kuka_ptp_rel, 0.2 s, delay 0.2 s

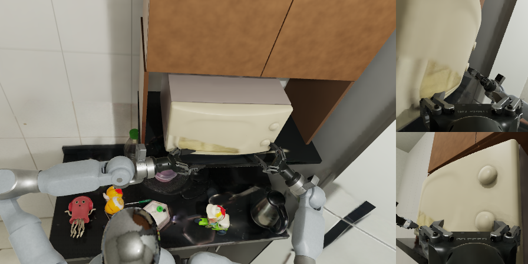R joints 38 -16 -64 81 101 2 -73, 395 -505 583, 62 70 34, 72 -69 9, 94. L joints 142 57 -125 -115 -127 7 -9, 360 -252 570, 18 -98 -3, -93 -18 32, 95. Camera -241 2 1425, 63 -23 -74, -15 -97 17

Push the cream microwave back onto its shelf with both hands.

R: PTP_REL {A1 0.12, A2 -0.43, A3 -0.22, A4 -0.50, A5 -0.01, A6 -0.08, A7 -0.97}
R: GRIP(94.4)
L: PTP_REL {A1 0.35, A2 -0.17, A3 0.31, A4 -1.71, A5 -0.27, A6 0.48, A7 0.59}
L: GRIP(95.4)
